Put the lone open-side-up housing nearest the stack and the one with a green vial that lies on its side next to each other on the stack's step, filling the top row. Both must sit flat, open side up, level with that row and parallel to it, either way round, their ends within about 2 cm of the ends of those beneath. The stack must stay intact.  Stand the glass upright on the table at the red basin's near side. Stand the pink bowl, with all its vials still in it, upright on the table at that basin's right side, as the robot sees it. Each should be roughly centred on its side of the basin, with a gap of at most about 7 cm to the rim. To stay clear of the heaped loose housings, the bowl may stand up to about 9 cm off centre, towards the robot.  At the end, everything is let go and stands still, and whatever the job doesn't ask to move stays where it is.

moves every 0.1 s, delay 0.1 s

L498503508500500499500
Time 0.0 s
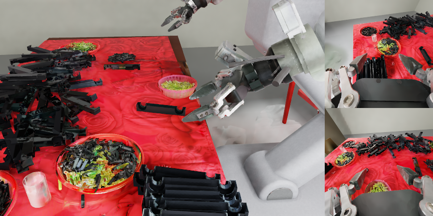C530 R501569527423560478471498596088e650506552 L508568370419555520523498597088e657531377

L497507517499500497500
L491510532499500495500e494501484
L486513542499501494500e487507477
L482516556499502493491
L478518562499501492491
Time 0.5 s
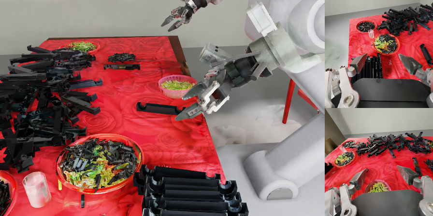C530 R501569527423560478471498596088e650506552 L503574381423562517521499598087e651533369

L481529571497502487484e392483372
L484536578496502484489e359506401
L488541579493502482484e342521435
L490545577491502482489e341533474
L492544577489503482484e351540509
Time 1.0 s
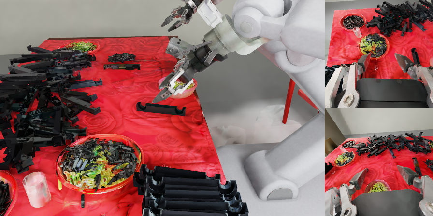C530 R501569527423560478471498596088e650506552 L493580407429568519519493598069e618533334

L491541579489503484489e368544538
L492534580491504487484e395541559
L493526572495504491489
L499527562497501491491
L505528562497500490495
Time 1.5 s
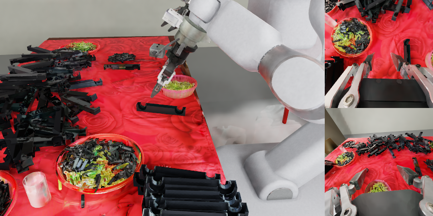C530 R501569527423560478471498596088e650506552 L490600447450586511520499598046e564552355

L509528560497500490500e386450527
L500525550493501494500e411458543
L503525545495501495500
L507524538496500495500
L505522526498499496500e488497531
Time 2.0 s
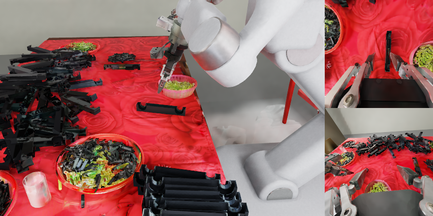C530 R501569527423560478471498596088e650506552 L496613477465593508520499598043e531544376

L503519518e487493520
L497511504
L499503501
hold
hold
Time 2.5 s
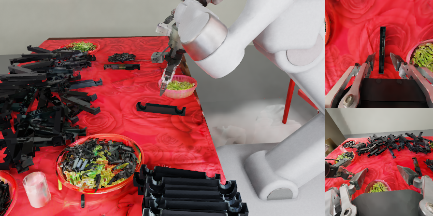C530 R501569527423560478471498596088e650506552 L497619483467594507519499598043e527543385

hold
L498508501
L496515501
L494524500499501500500
L492530501e497498506
L493528500e496497506
L492522498
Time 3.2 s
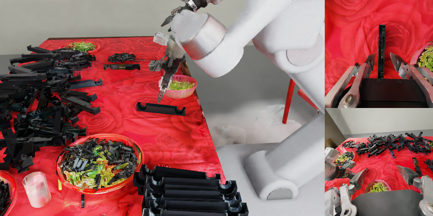C530 R501569527423560478471498596088e650506552 L495628484467594508520499598043e527543386

L494515499
L497511500
L500506500
L501503500
hold
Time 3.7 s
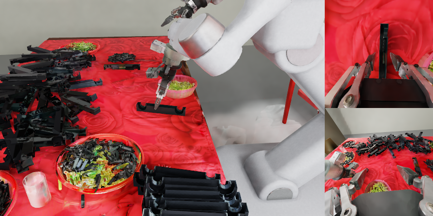C530 R501569527423560478471498596088e650506552 L492634484467594507520500598043e527543388

hold
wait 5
L500500500500501500460
L500500500500501500460
L500499499500500500469
L499499500500500500479
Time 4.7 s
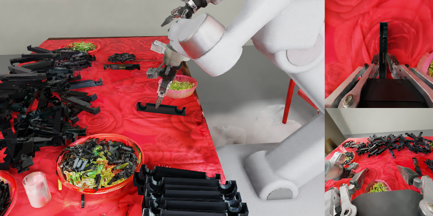C530 R501569527423560478471498596088e650506552 L493634484467594507521500598022e527543388

L499499500500500500479
L499499500500500500479
L500491500
L500483500
L500475493
L502471483
L505475465
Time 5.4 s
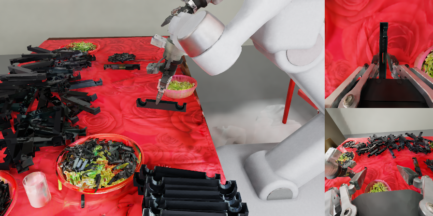C530 R501569527423560478471498596088e650506552 L493628481467594506520501598022e527541383

L508478453501499500490
L510483443
L510482445501499501490
L511484443501499500490
L511485444501499500490e521474444
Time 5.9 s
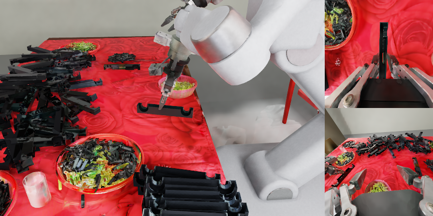C530 R501569527423560478471498596088e650506552 L497619453467594505518501598022e532534357

L510486442501498501490e526471445
L511487442
L512488441500499500490
L511488441500498500490
L512488441
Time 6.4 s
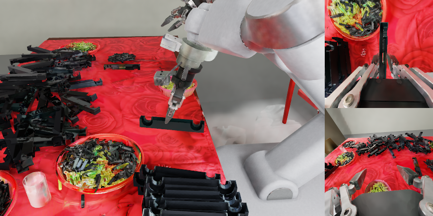C530 R501569527423560478471498596088e650506552 L501613421466594505514500599022e548519330

L511489440500499500490
L511489442500498500490e556465469
L510490442e556465476
L509491451500498500490
L507492457
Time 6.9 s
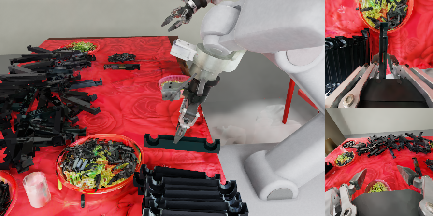C530 R501569527423560478471498596088e650506552 L506608394466594504512500599022e573501314

L505494471
L502495477
L500497489
L499499495
hold
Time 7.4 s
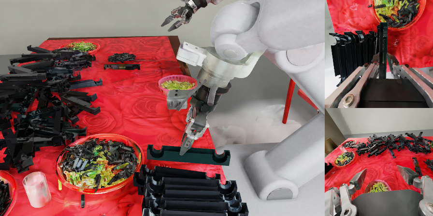C530 R501569527423560478471498596088e650506552 L509606379467594503511500599022e585490311

hold
L498500492
L498501484
L497505473
L496509470
L498512478
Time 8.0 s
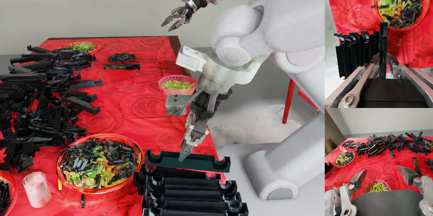C530 R501569527423560478471498596088e650506552 L508606374466594504512500599022e588488310

L502515489
L502513498
L502511499
L501506499
L502503500
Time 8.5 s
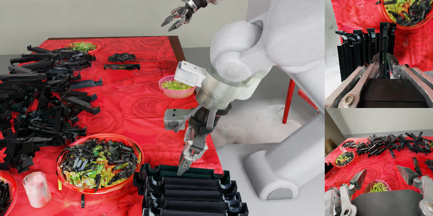C530 R501569527423560478471498596088e650506552 L507611368466594503511500599022e588488310

hold
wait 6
R496505506500501499500 L500500499500500499514
R493510512500502498500 L500500499500500499505
R487517523501503496500
R483522530501503495500
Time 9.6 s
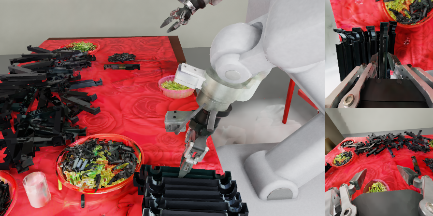C530 R499572531425562480473499596088e647508555 L508612368467594503511500599028e588488310

R476527539502504494488e467508532 L499489500
R473532545502505492488e460505537 L499479500
R472535547502505491481 L499466506
R471535550502506492487 L500458513
R470535550502506492483e452498532 L499463516501501501520
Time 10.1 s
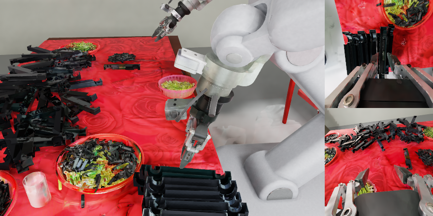C530 R489586549432572486480500598074e632512568 L508605368468595503510500599027e591485310

R470536550502506492489e448490534 L499471514501501501520
R471537550503505491485 L500485508500501501514
R472537550503505491490 L499494503
R471536549503505492493
R471536548502506492500e440491517
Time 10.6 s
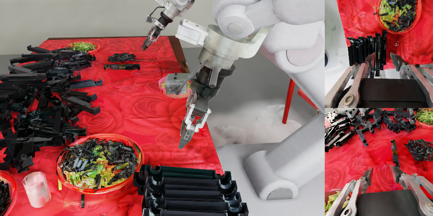C530 R473606576443582496491499600051e605511582 L508594373467594504511500599045e594483310

R473532540502505493500e446494511
R477527537504503494500
R482522523501502497500
R484516513
R491509506e488504499
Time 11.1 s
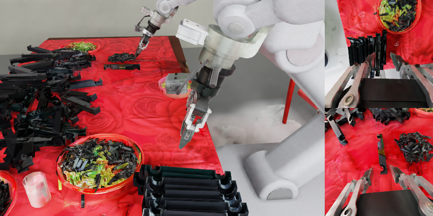C530 R463621592452587501497497600050e584513585 L508593373467594504511500599045e594483310

R496502502e494497501
R499499502
hold
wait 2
R496506501
R491512501
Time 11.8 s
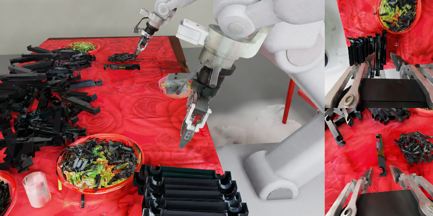C530 R461623593451587502498497600050e581515584 L508593373467594504511500599045e594483310

R486521498
R482526498
R483523498499502500500
R486518498e481511492
R490513498e485505495
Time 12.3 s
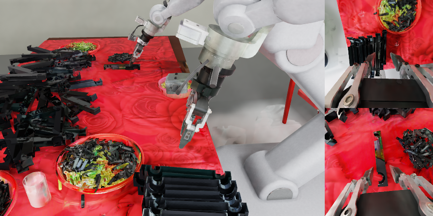C530 R454633594452587502499497600050e574524579 L508593373467594504511500599045e594483310

R494511500
R496506499
R498502498
hold
hold
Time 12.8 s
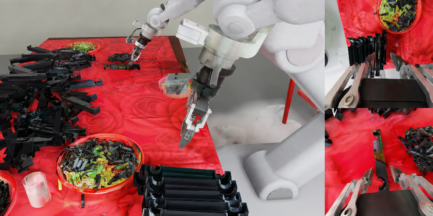C530 R452636594452588502499497600050e570526577 L508593373467594504511500599045e594483310

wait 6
R500500500500500500460
R500500500500500500460
R500500500500500500460
R500500500500500500472
R500500500500500500472
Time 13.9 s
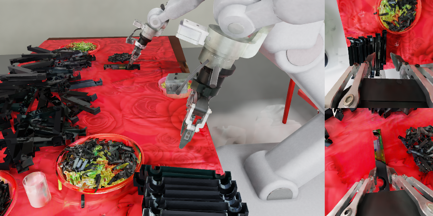C530 R452636594452588502499497600028e570526578 L508593373467594504511500599045e594483310

R500500500500500500472
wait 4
R500492498
R501484497
R506480485
R511481472499499500490
R517483453495498499490
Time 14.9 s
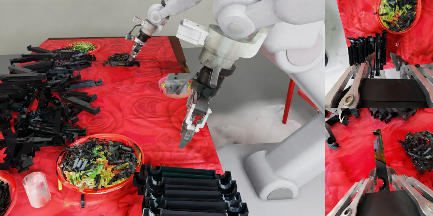C530 R452631591451587503500497600028e573523579 L508593373467594504511500599045e594483310

R520483447493498499490e518477512
R521483441491497499490e514475512
R523485441490497498490
R523487440489498499490
R522486440488498499490
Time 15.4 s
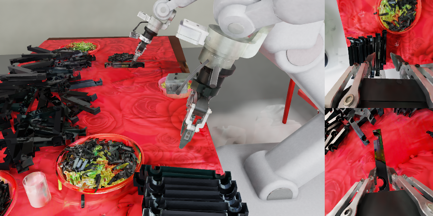C530 R461621560452587486498514599028e581514584 L508593373467594504511500599045e593483310

R523487439488497498490e506484506 L497500509503499500500
R521486440489498499490e503485506 L495500519505498500500
R523488440489498499490 L490499532508497500500
R525490438488497498490 L486498541511496500500
R522489439488498498490 L481496552514496501500
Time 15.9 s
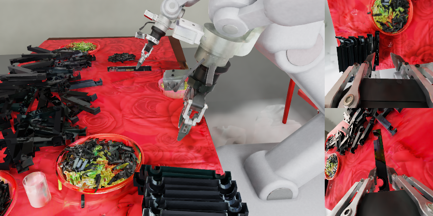C530 R470613532454583468496534594028e585509586 L507594381468594510508492599045e590485310

R521488438488498499490 L480496559516495501500
R521488437488498499490 L480496564517495501500
R522490437487499499490 L480498564516495500500
R522490436487499499490e506517492 L480499565516495500500
R524492436488498498490e505519490 L480498564517494500500e474540515
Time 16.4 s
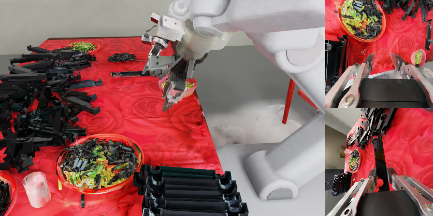C530 R481606498456573448494556583028e590516583 L497591417465586536499461592045e573499313

R521491437488498499490 L481500563517494500500e478544519
R519491438488499499490 L481501563517494500500
R517495447490499499490 L483504554514495500500
R515496454492499500490 L484505546511496500500
R510501467496499500490 L487507532506497500500
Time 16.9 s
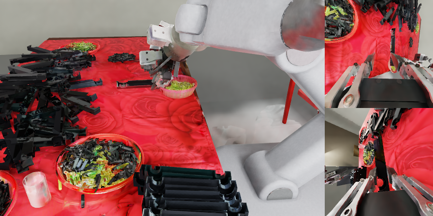C530 R491602469459563434494570571028e593528576 L488589448460573556492436577045e561517323

R508504476 L490509521503499499500e493523516
R503503489 L494507509e499515509
R502501496 L495503501
L497500498
L498500499
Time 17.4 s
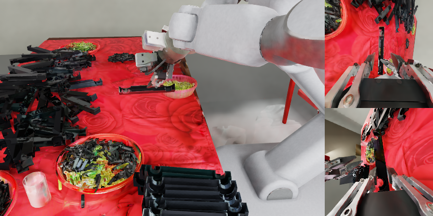C530 R493603461459561432493572569028e594533573 L485592456460570559490433574045e557525328

hold
hold
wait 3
L497508505
L495516509500500501500
L493523514501500501495
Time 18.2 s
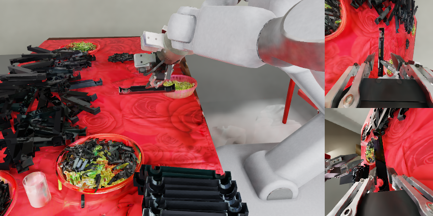C530 R493603461459561432493572569028e594533573 L483593457459570559491433574045e557526330

L491526517501499500495
L492521514
L494515509
L497508503
L499504501
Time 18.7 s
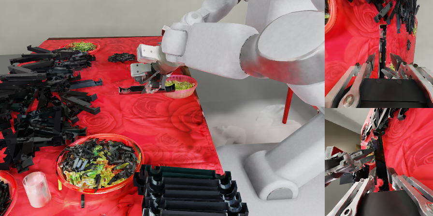C530 R493603461459561432493572569028e594533573 L479602464459569559490432573041e553533336

hold
hold
hold
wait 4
L500500500500500500460
L500499500500500500460
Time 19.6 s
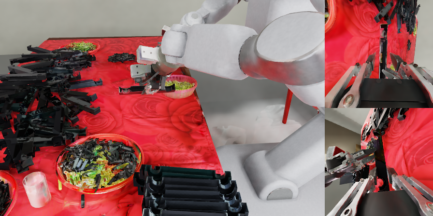C530 R493603461459561432493572569028e594533573 L479603464459569559490432573041e553533336

L500499500500500500471
L500500500500500500480
L500500500500500500480
L500500500500500500480
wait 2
R500500500500500500520
R500500500500500500520
R500500500500500500517
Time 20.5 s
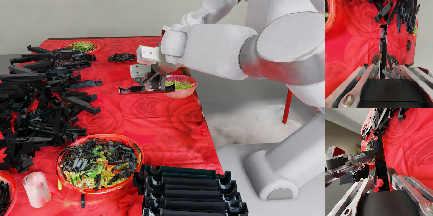C530 R493603461459561432493572569035e594533573 L479603464459569559490432573022e553533336

R500500500500500500506
hold
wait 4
R504495506
R508490511
R515490524 L503500491497501500490
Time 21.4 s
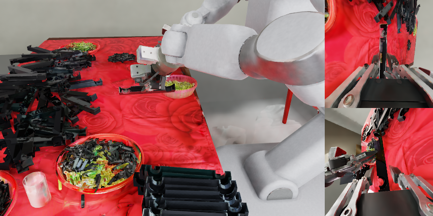C530 R494601462459561432493572569047e594530575 L479603464459569559490432573022e553532336

R519491533502501499500 L506500483495502500490
R524500548507502498500 L510499471492503500490
R528504555509503498500 L514499463489504500490
R531510560512504498492 L517498452486506501490
R533512560514504497492e502436515 L520497446484507501490e521479478
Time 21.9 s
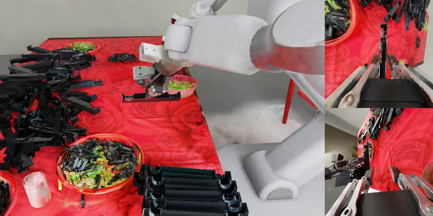C530 R502599484455566440497566575046e598506585 L484604450462578550494444583022e556526330

R534513559514504496489e516451505 L521497441483506501490e525480479
R532513561513505497493 L522496442484506500490
R531514562513506497491 L522497440483506500490
R529515563513507497493 L521497440483506501490
R526515562512507498495 L523498442483507500490
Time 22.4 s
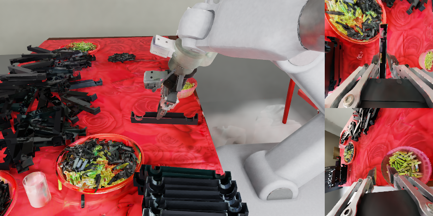C530 R516605514453580461505546589032e608486587 L495605417466590527504473596022e567513319

R525516562512506498500 L522498443483506500490
R521516554510505498500 L518498451486505501490e524480490
R516515545509505498500 L517499458489504500490
R510515531506503499500 L514500470494502499490
R505514520e502506499 L509499478497501500490
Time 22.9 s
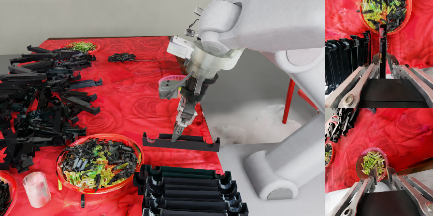C530 R524613540453586481514529595029e619481583 L505606391467594506513498599022e578502313

R503509510e501506499 L506500489
R500503504 L503500497
L501500502
hold
hold
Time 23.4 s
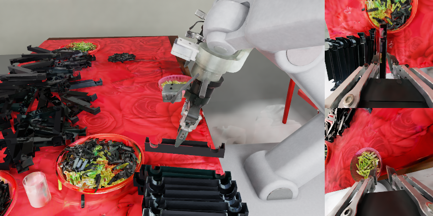C530 R525616544453586482515528595029e620482582 L506606387467594505513500599022e582498312

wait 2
L500501492
L498501483
L496506473
L494509470
L497513478
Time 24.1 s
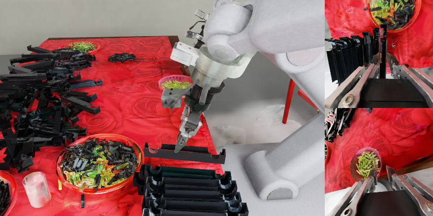C530 R525616544453586482515528595029e620482582 L506606382467594506515499599022e584495311

L499515488
L501513497
L500509498
L500505499
L500502499
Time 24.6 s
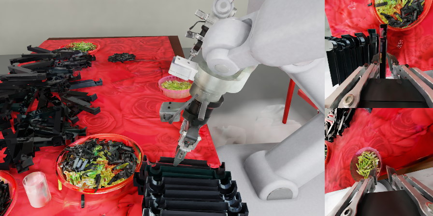C530 R525616544453586482515528595029e619482582 L505612376467594505514500599022e585495311

hold
hold
R495510499 L500501499500500500514
R490519497 L500501499500500500506
R485524494
R483527493
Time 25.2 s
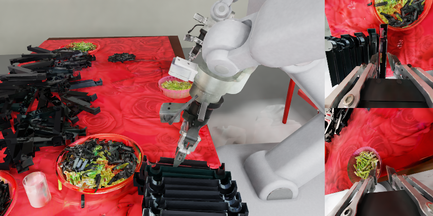C530 R524620544453586482515528595029e616485584 L505612376467594505514500599028e585495311

R486521494 L500490500
R489513496 L500480500
R494506498 L498465506
R497501500 L498456513
L497461516500501502540
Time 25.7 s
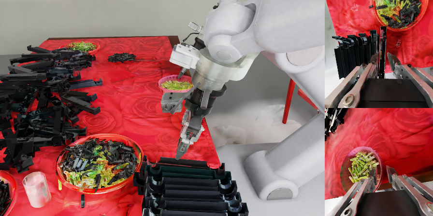C530 R518629541453586482515528595029e608493586 L507604377468595504513500599028e587492311

L497470514500501502540
L499484508500500501540
L498493503500500501532
L499498501500500500521
L498498501500501501511
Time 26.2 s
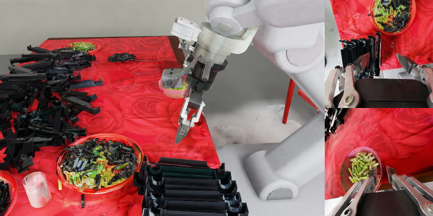C530 R518628541453586482515528595029e608493586 L506594381467594504513500599081e588490310

L498498501
hold
hold
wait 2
R500500500500500500471
R500500500500500499471
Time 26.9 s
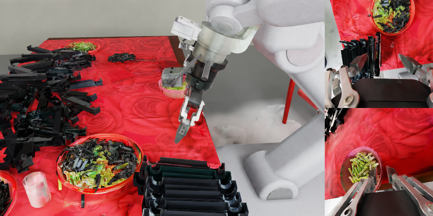C530 R518628541453586482515528595029e608493586 L506594381467594504514500599088e588490310

R500500500500500500481
R500500500500500500493
R501501499500500500493
R501501499500500500493
R500494499
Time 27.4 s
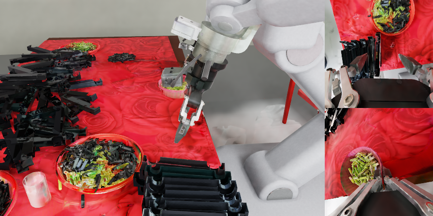C530 R518628541453586482515528595008e608493586 L506594381466594504514500599088e588490310

R499487500
R491483490
R483482480
R472483466
R463484460
